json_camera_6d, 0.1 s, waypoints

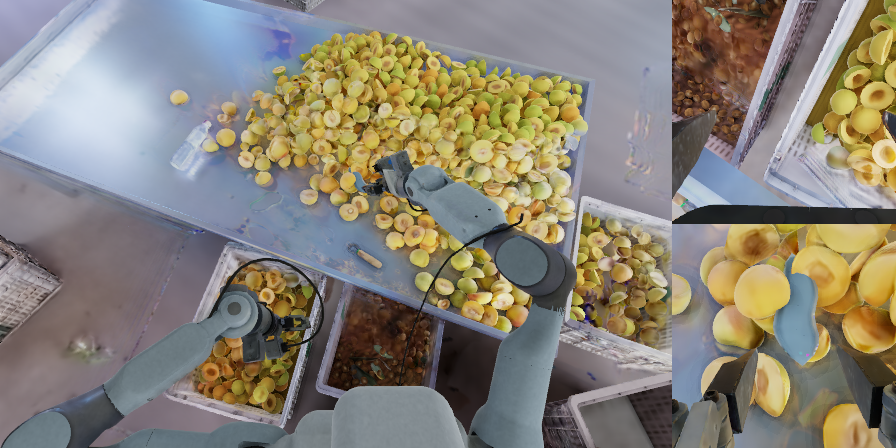R 111 -127 1232, -39 -9 92, 84 -45 32, 54. L -116 290 1047, 32 35 88, -94 25 24, 101. Camera 1528, -2 -46 -89
{"right": {"position": [0.111, -0.127, 1.232], "rotation": [-0.380, -0.891, -0.248, 0.837, -0.446, 0.318], "gripper": 0.054}, "left": {"position": [-0.116, 0.290, 1.047], "rotation": [0.133, 0.902, -0.412, -0.939, 0.248, 0.240], "gripper": 0.101}}

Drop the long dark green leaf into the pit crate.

{"right": {"position": [0.109, -0.132, 1.238], "rotation": [-0.390, -0.890, -0.238, 0.836, -0.450, 0.313], "gripper": 0.055}, "left": {"position": [-0.116, 0.291, 1.047], "rotation": [0.125, 0.905, -0.407, -0.941, 0.238, 0.240], "gripper": 0.101}}
